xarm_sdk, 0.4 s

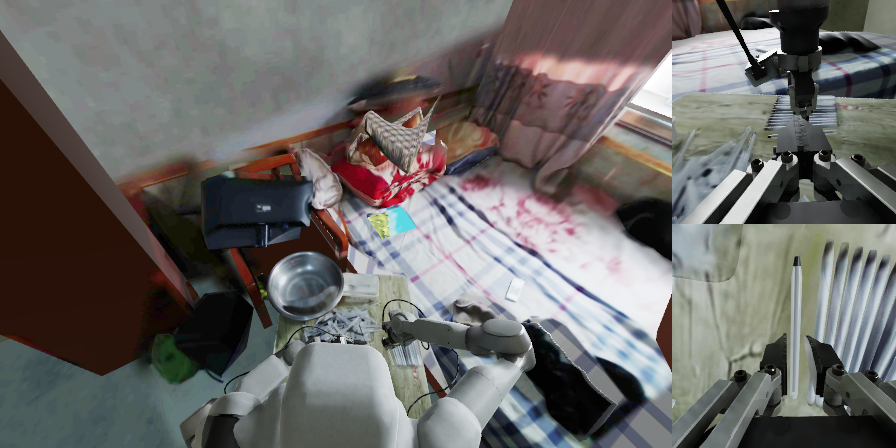R 380 -224 15, 0 1 -100, 32 -95 -1, 19. L 357 -108 129, 29 -92 -26, -95 -30 -1, 0. Camera -46 6 1327, 66 4 -75, 8 -100 2
right.set_servo_cartesian([379.5, -223.5, 15.0, -179.3, 0.0, 18.4])
right.set_gripper_position(160)
left.set_servo_cartesian([357.4, -108.5, 128.7, -178.4, -74.9, -74.3])
left.set_gripper_position(0)

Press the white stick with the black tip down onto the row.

right.set_servo_cartesian([382.6, -231.2, 13.6, -180.1, -0.2, 17.8])
right.set_gripper_position(98)
left.set_servo_cartesian([357.4, -108.5, 128.7, -178.6, -74.9, -74.0])
